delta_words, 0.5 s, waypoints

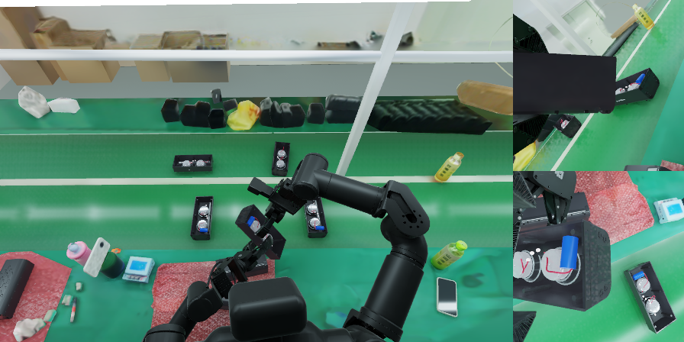R 11 918 498, -40 92 2, 36 13 92, 108. L 21 995 474, 55 31 78, -70 68 23, 63. Camera 1244, -1 77 64, 100 1 0

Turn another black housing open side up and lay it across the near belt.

R left 9 down 19 away 2 tipaway 0 close 1 L right 0 tipaway 0 close 40
